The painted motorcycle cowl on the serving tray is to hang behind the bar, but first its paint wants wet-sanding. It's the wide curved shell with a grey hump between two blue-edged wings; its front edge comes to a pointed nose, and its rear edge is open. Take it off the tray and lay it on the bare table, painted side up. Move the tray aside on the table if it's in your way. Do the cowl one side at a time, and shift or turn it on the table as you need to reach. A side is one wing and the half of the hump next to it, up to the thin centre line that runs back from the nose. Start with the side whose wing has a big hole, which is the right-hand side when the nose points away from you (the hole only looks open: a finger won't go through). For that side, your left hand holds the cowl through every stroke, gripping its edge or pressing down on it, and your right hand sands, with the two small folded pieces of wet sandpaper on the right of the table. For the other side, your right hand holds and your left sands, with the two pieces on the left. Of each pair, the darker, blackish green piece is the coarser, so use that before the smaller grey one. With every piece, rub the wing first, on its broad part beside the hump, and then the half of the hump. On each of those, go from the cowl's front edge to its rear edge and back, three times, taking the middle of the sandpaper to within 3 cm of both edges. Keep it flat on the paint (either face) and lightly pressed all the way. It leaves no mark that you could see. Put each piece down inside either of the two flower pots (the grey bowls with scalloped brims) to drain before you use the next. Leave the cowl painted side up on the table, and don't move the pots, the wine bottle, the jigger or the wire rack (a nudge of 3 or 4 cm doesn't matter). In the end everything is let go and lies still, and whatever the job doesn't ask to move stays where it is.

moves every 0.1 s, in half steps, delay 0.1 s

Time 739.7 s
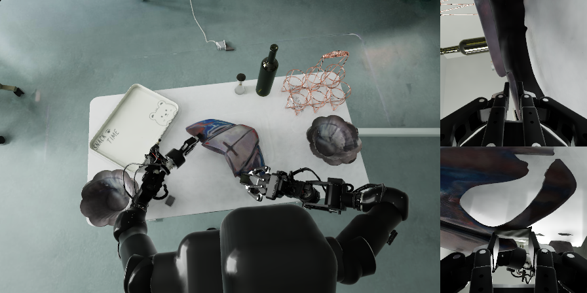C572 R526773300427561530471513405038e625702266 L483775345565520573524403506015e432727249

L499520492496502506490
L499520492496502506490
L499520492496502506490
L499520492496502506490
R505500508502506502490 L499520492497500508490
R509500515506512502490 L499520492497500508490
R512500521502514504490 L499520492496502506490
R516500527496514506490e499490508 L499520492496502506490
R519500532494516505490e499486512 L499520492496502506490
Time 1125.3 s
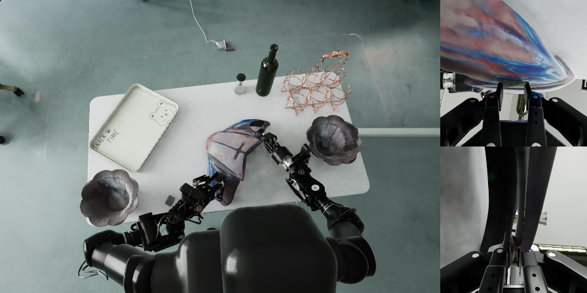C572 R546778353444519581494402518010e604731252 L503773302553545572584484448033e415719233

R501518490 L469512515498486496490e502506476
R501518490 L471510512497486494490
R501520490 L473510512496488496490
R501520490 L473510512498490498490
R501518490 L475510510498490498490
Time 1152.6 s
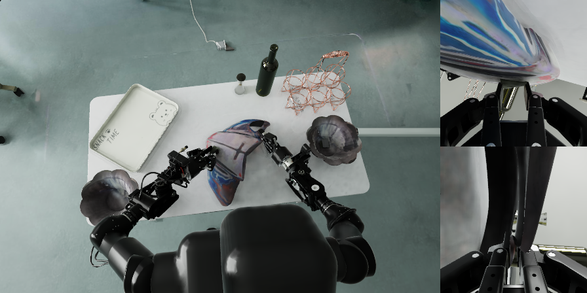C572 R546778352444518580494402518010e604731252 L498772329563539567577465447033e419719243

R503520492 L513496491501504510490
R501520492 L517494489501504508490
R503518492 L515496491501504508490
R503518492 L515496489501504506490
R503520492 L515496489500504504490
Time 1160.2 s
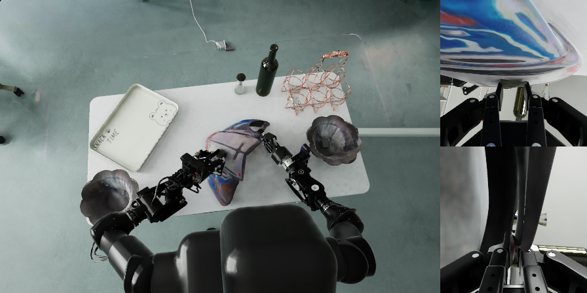C572 R546778352443518580494402519010e604731252 L505770325559545567579482442033e419718246

R505518492 L477510512500494496490
R505518492 L477512512498494496490
R505520492 L479512510498494496490
R505518492 L475512510498494496490
R505518492 L477512508497494494490
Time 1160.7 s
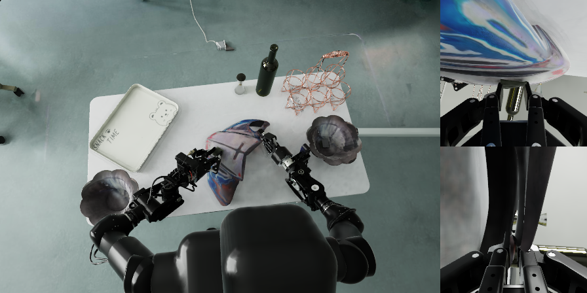C572 R546778352443518580494402519010e604731252 L501772328559542569580477445033e419719244

R505520492 L477514510497494492490
R505520492 L479514510497494490490
R505518492 L479514510495494488490
R505518492 L479514508493494487490
R505518492 L479514508493494485490
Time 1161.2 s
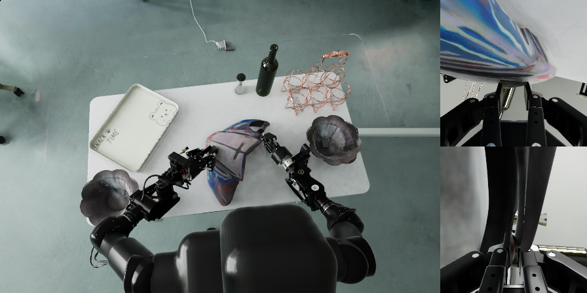C572 R546778352443518580494402519010e604731252 L496773330560538570580467450033e419720243

R505518492 L483514507491494483490
R505520492 L485514507491494483490
R505520492 L487512507493496485490
R505518492 L492510503495498490490
R505518492 L494508503493500487490
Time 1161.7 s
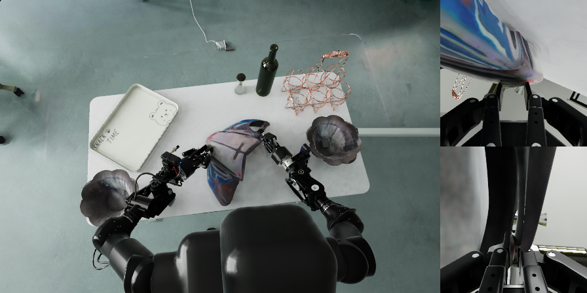C572 R546778352443518580494402519010e604731252 L491776332562534571576453456033e421721242

R505518492 L492510505492500481490
R505520492 L492510505492500479490
R505520492 L500504504495500488490
R505518492 L506500500
R505518492 L510496499
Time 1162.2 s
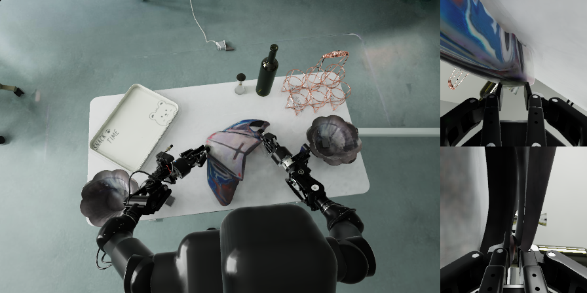C572 R546778352443518580494402519010e604731252 L489778333565531569570441460033e422723242

R505518492 L510496501
R505518492 L510496501
R505520492 L510496499
R505518492 L510496499
R505518492 L510496499
R505518492 L510496499
R505518492 L510496499
R505520492 L510496499
R505520492 L510496499
R505518492 L510496499
R505518492 L510496499
R505518492 L510496499
R505520492 L510496499
R505520492 L514490495500504498490
R505518492 L519484494500508498490
R505518492 L525480490506510504490
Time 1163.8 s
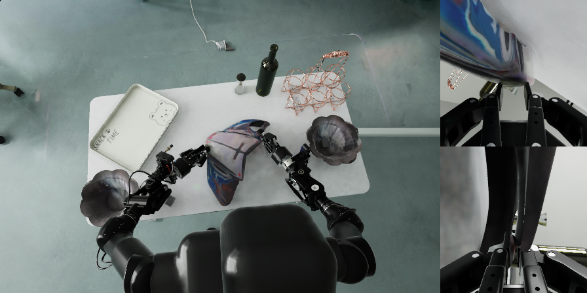C572 R546778352443518580494402519010e604731252 L489778333565531569570441460033e422722242

R505518492 L529478488509510513490
R505520492 L531478487511508517490
R503520492 L533478485511508517490
R503518492 L529482486511508515490
R505518492 L529484486509510515490
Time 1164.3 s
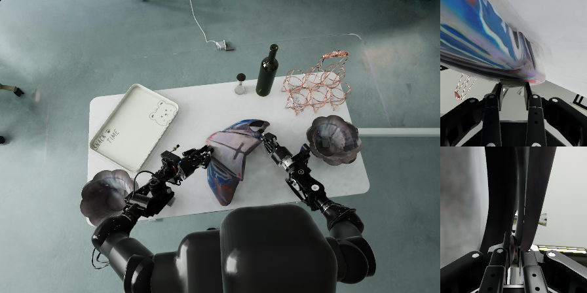C572 R546778352443518580494402519010e604731252 L493775331564535568575454453033e420720242

R505520492 L529484486507508515490
R503518492 L531484485505508512490
R505518492 L532486483503510510490
R505518492 L527488484503508510490
R503520492 L527488484503508508490
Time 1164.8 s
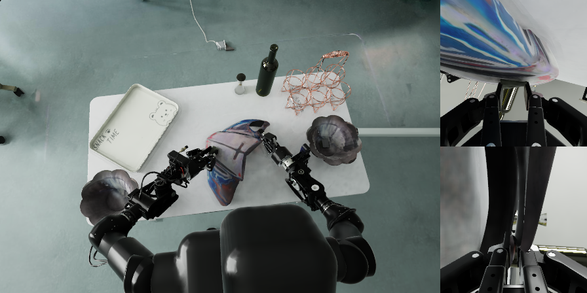C572 R546778352443518580494402519010e604731252 L497773329562541567578467448033e419718244

R503520492 L527488484503508506490
R505518492 L527490486502508504490
R505518492 L527490486502508504490
R503518492 L529492484502508504490
R503518492 L529492484500506502490
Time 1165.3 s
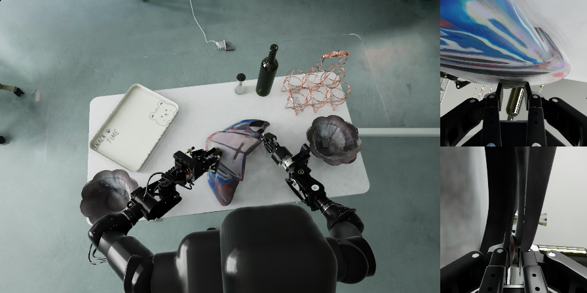C572 R546778352443518580494402519010e604731252 L501771327562543565578473444033e418718245

R503518492 L530492482500506502490
R505518492 L532490483502508504490
R505518492 L532490481502508504490
R503520492 L532492481502508504490
R503520492 L530492482504508504490
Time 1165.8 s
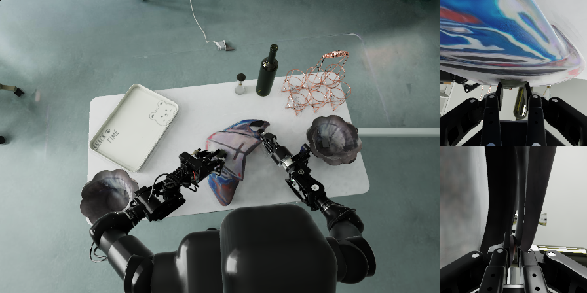C572 R546778352443518580494402519010e604731252 L505770324562546564577477441033e419718246

R505518492 L532492483504508502490
R505518492 L530492482502508502490
R503518492 L530494482502506504490
R503518492 L530494482504506504490
R505518492 L532494481506508504490
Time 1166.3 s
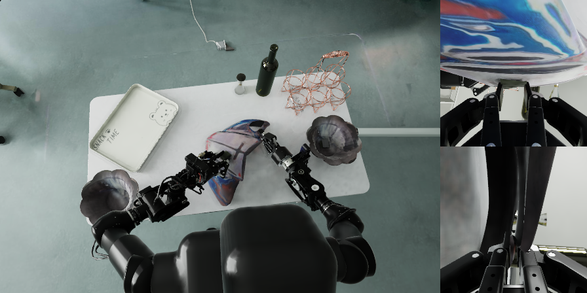C572 R546778352443518580494402519010e604731252 L510769322562546563576483438033e420718247

R505518492 L530494480505508506490
R503518492 L530494480504508504490
R503518492 L530496480504508504490
R505518492 L528496482506506504490
R505518492 L530496480504506502490
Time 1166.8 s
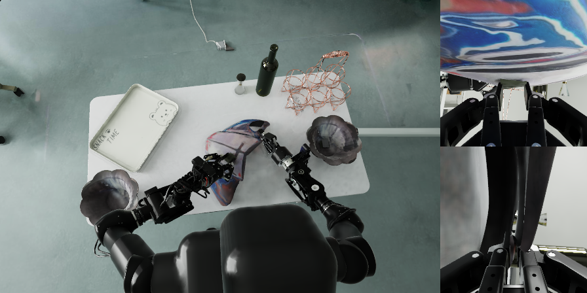C572 R546778352443518580494402519010e604731252 L514768320562547563575491434033e422719249

R503518492 L530496478502508500490
R503518492 L528496480502508502490
R503518492 L528498480502508504490
R505518492 L530498480501508506490
R503518492 L528498480501506506490
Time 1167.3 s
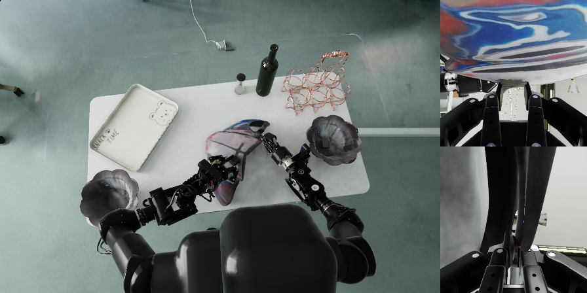C572 R546778352443518580494402519010e604731252 L518768317562547563573496431033e424720249

R503520492 L500500500500500500490
R505518492 L500500500500500500490
R505518492 L508496497
R503520492 L506496497
R503518492 L506496497
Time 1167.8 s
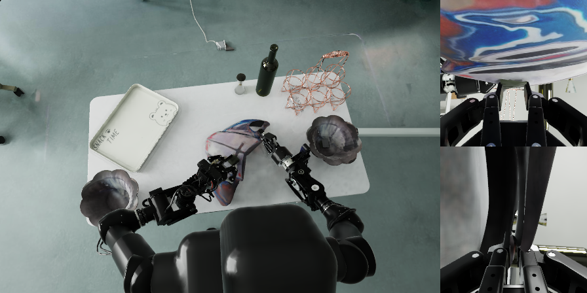C572 R546778352443518580494402519010e604731252 L517768318561547564573497432033e423720249

R505518492 L506496497
R505518492 L504498498
R503518492
R503518492
R505520492
R505520492
R505518492 L500500502500498500490e502502500
R505518492 L498502506498494500490e506506499
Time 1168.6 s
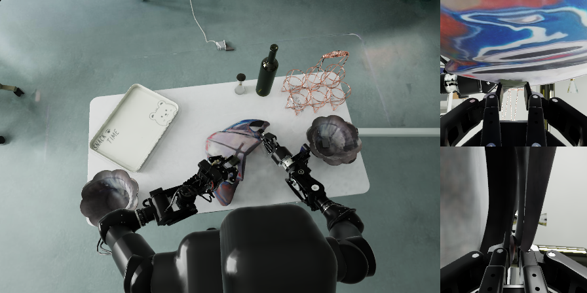C572 R546778352443518580494402519010e604731252 L518768317561548563573497432033e424720249

R503518492 L496504506498492500490e506508497
R503520492 L496504504e504504496
R505518492 L496504502
R505518492 L496504502
R503520492 L496504502
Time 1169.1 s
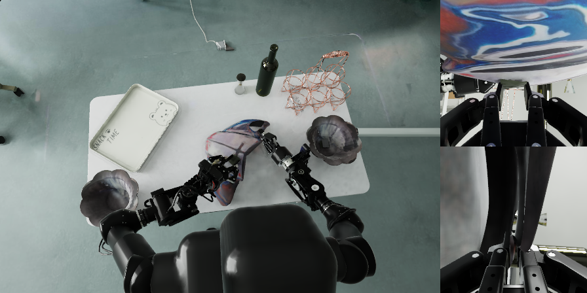C572 R546778352443518580494402519010e604731252 L518768318560547565575496434033e424721249

R503518492 L496504502
R505518492 L496504502
R505520492 L496504502
R503520492 L496504500
R505518492 L498504500
R505518492 L498504500
R503518492 L496504500
R503518492 L496504500
R505518492 L498504500
R505518492 L498504500
R503520492 L502502498498502498490
R503518492 L506502495497504494490
R505518492 L511500491498504496490
R505518492 L515500487500504502490
R503518492 L521500484502506504490
R503518492 L528500480500508504490
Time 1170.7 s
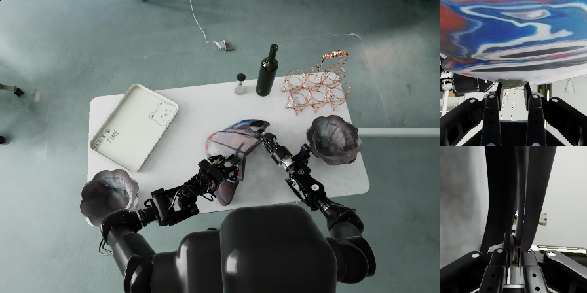C572 R546778352443518580494402519010e604731252 L519767318560547565575496433033e425721249

R505518492 L528500480500508504490
R505518492 L526500480501508506490
R503518492 L519500484500506506490
R503518492 L522502482505504514490
R503518492 L524504482510504523490
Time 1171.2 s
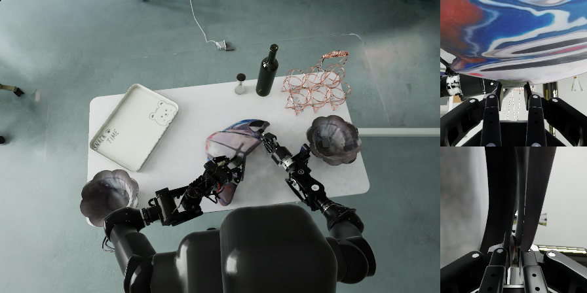C572 R546778352443519580494402519010e604731252 L522767317558549565573503432033e427722251

R505518492 L524504480506504519490
R505518492 L517506483501504508490
R503518492 L511508485
R503518492 L509506489
R505518492 L507506491e503506492
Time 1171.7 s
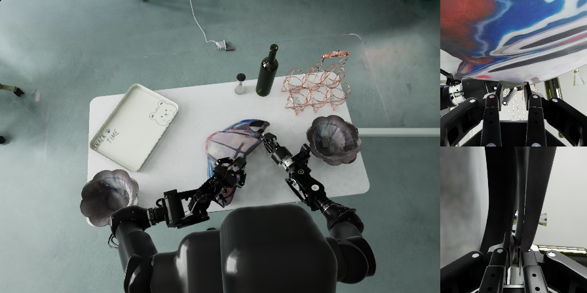C572 R546778352443519580494402519010e604731252 L524767315553551567572514432033e431723253

R503518492 L505506490e501506492
R503518492 L505506490
R505518492 L505506492
R505518492 L505506492
R503518492 L503506492
R503518492 L503506492
R505518492 L503504492
R505518492 L503504492
R503518492 L503504492
R503518492 L502504494
R505518492 L502504494
R505518492 L502504494
R503518492 L502504494
R503520492 L502504494
R503518492 L502504494
R505518492 L502504494
R505518492 L494504498498500498490
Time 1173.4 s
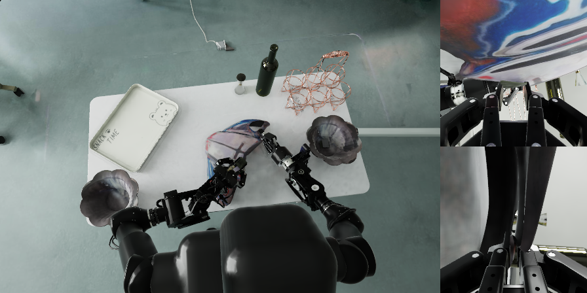C572 R546778352443519580494402519010e604731252 L524767315554551567572514432033e431724252

R503518492 L486504501497498494490
R503518492 L480504504495496490490
R503518492 L475504510495494490490
R505520492 L471506514497494492490
R505520492 L471506516499494494490
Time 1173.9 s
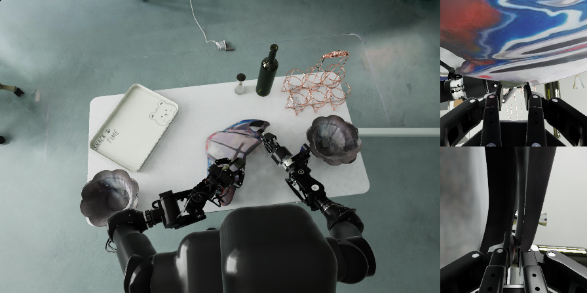C572 R546778352443519580494402519010e604731252 L523767315558549565573505432033e428723250

R505518492 L471506516496494496490
R505518492 L471506516496494498490
R505518492 L468506517496494500490
R503518492 L471508516496494500490
R503518492 L470508518496494498490
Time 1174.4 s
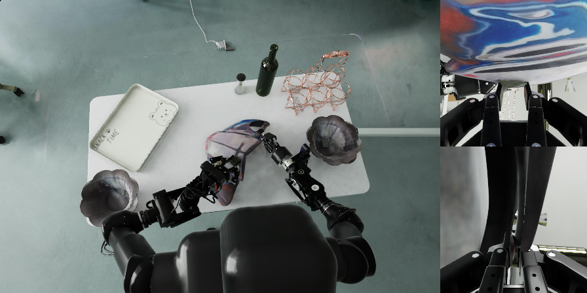C572 R546778352443519580494402519010e604731252 L518768317558548566575499434033e425722248

R505518492 L471508516494494496490
R505520492 L469510515494494496490
R503518492 L471510516496494496490
R505518492 L471510514496494496490
R505518492 L471510514494494498490
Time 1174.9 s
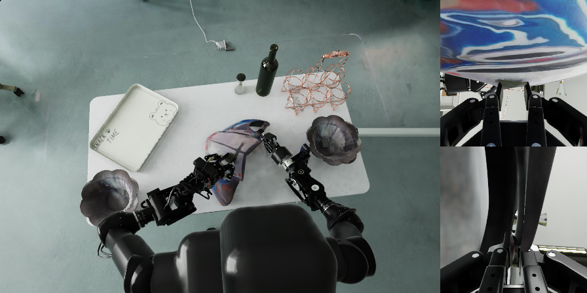C572 R546778352443519580494402519010e604731252 L514768320559547566577491437033e423721247

R503518492 L471510514496494498490
R503520492 L471510514496494498490
R505518492 L471510514496494496490
R505518492 L471510514496494496490
R505518492 L473510514498494496490
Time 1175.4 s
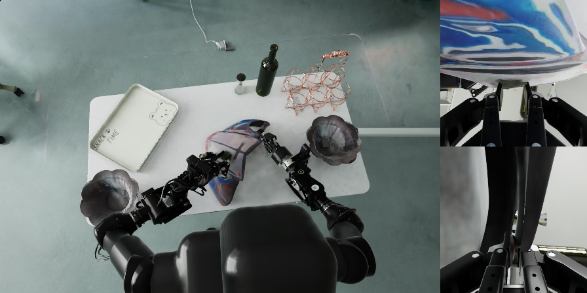C572 R546778352443519580494402519010e604731252 L509769323559547566579485440033e421720246

R505518492 L473510514498494498490
R503520492 L473512514498494498490
R503520492 L471512514500494498490
R505518492 L471512512500494498490
R505518492 L469514511498492500490
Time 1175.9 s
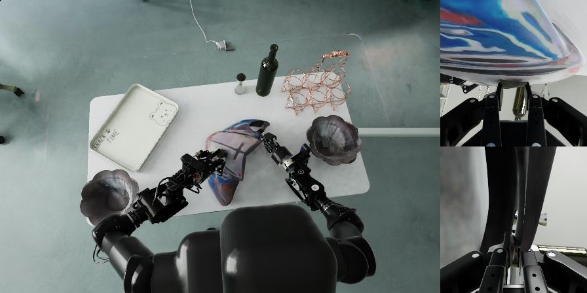C572 R546778352443519580494402519010e604731252 L505770325559544567580480443033e420720244

R505518492 L471514512498492498490
R505518492 L471514512498494496490
R503518492 L471514514498494496490
R505520492 L471516514498492496490
R505518492 L471516512497492494490
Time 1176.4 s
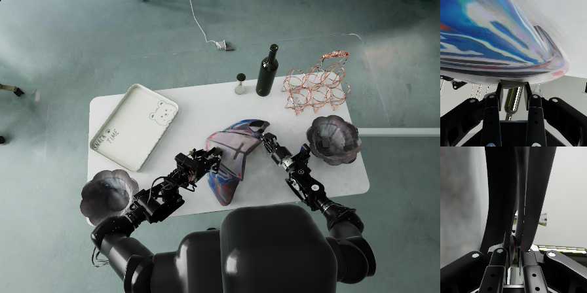C572 R546778352443519580494402519010e604731252 L500772328559541570581475447033e420720243

R505518492 L473516510497492492490
R503518492 L473516510495492490490
R505518492 L475516508493494487490
R505518492 L475518510493494485490
R503518492 L477518510491494483490
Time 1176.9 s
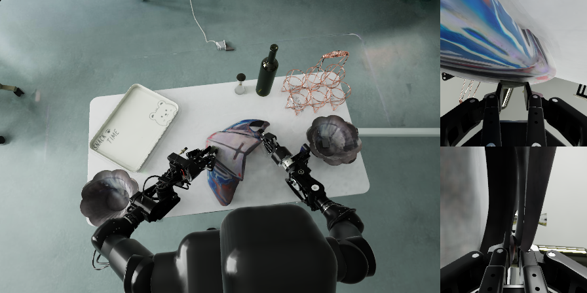C572 R546778352443519580494402519010e604731252 L496774330560537571580464452033e420721241

R503518492 L477518508491494485490
R505518492 L481516506493494487490
R505518492 L486514505495496492490
R505520492 L486514505493498489490
R503520492 L488512503491500483490
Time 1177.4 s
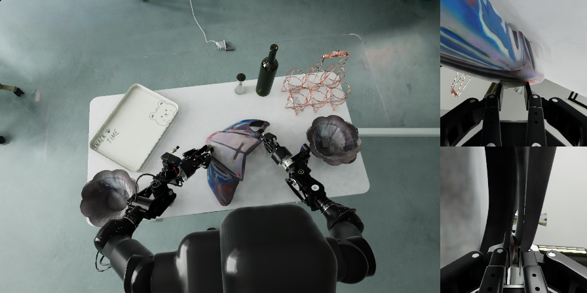C572 R546778352443519580494402519010e604731252 L492776332562533571576450457033e421722241

R505518492 L486512505490500481490
R505518492 L492510503493500489490
R505518492 L498508502
R505518492 L506502500
R503518492 L506500499
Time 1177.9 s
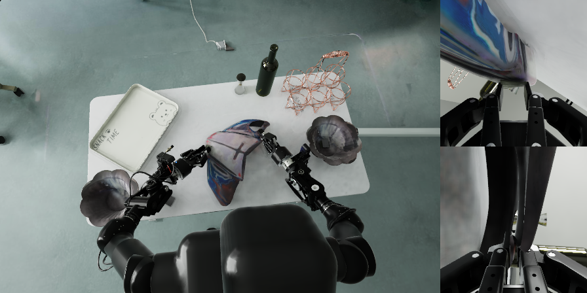C572 R546778352443519580494402519010e604731252 L489778333565530570570441461033e423723241

R503520492 L506500499
R505518492 L506500499
R505518492 L506500499
R505518492 L506500499
R505520492 L506500499
R503518492 L506500499
R505518492 L506500499
R505518492 L506500499
R505518492 L506500499
R505520492 L506500499
R503520492 L506500499
R505518492 L506500499
R505518492 L510494499500506498490
R505518492 L512488497502510498490
R505518492 L519484494505510506490
R503520492 L525482492509508515490
R503518492 L527480488511508517490
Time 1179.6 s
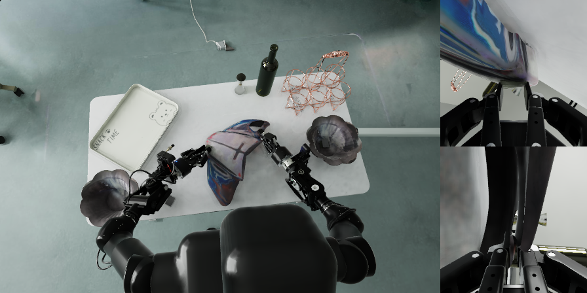C572 R546778352443519580494402519010e604731252 L490777333566532568571444458033e422722242

R505518492 L533476487513510517490
R505520492 L535478485511510517490
R503518492 L529482486509508515490
R503518492 L527484486507508515490
R505518492 L527486486505508514490
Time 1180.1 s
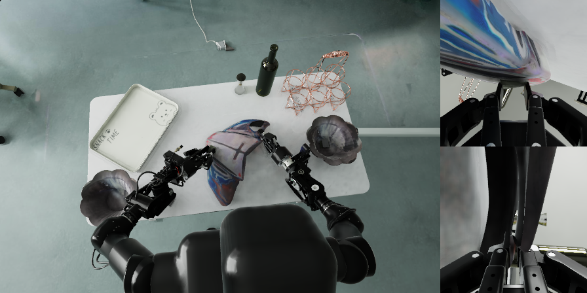C572 R546778352443519580494402519010e604731252 L494774330563538568577460451033e420720242

R505518492 L529486484505510510490
R503518492 L529488486505508508490
R503518492 L527490488503506508490
R503520492 L531488485501508508490
R503520492 L534486483501510506490
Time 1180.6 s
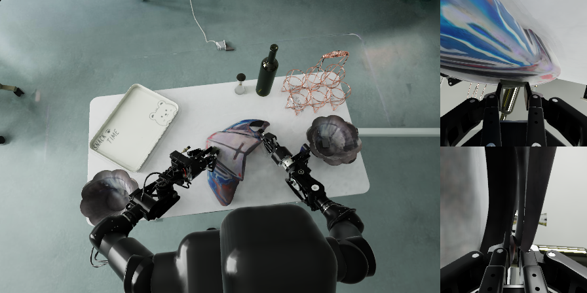C572 R546778352443519580494402519010e604731252 L498773328561542567579470447033e419719243

R505518492 L529488484502508504490
R505518492 L527492484502508504490
R503518492 L529492484502508502490
R503518492 L532490483502508502490
R503520492 L534490481502508502490
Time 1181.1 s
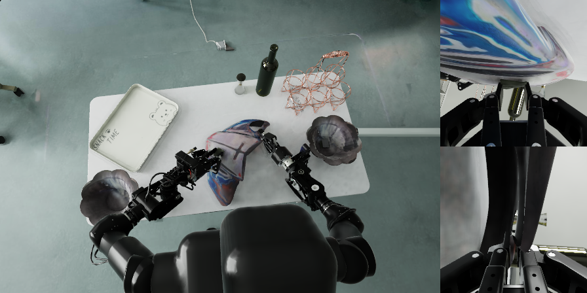C572 R546778352443519580494402519010e604731252 L502771326562544565578474443033e419719244

R503518492 L534490481502508504490
R505518492 L530492482502508504490
R505518492 L532492481502508504490
R503518492 L530492482504508504490
R503520492 L532492481504508504490
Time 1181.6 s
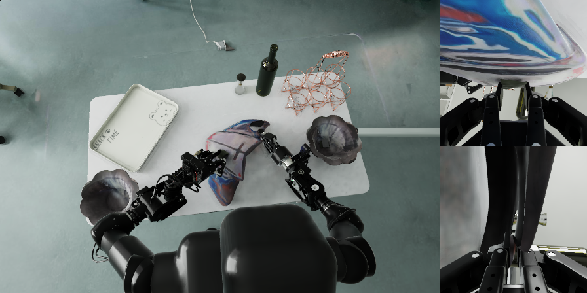C572 R546778352443519580494402519010e604731252 L507770324562546564577479440033e420719246

R503520492 L530494482504508504490
R503518492 L532494483504508504490
R503518492 L530494482504506504490
R503518492 L532494481504508504490
R503518492 L500500500500500500490
